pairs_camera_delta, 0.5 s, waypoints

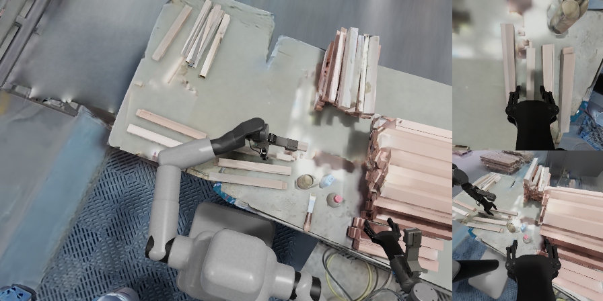R 507 241 1092, -9 -65 75, 100 -9 5, 72. L 176 0 1399, 26 26 93, -21 95 -21, 55. Camera 1447, 0 -22 -98

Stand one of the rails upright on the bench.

R: position x=-10 y=-7 z=+6 rotation rx=+0.8 ry=-0.8 rz=+0.4 | L: position x=-1 y=+7 z=+25 rotation rx=-0.4 ry=-0.7 rz=-0.3 grip=-1
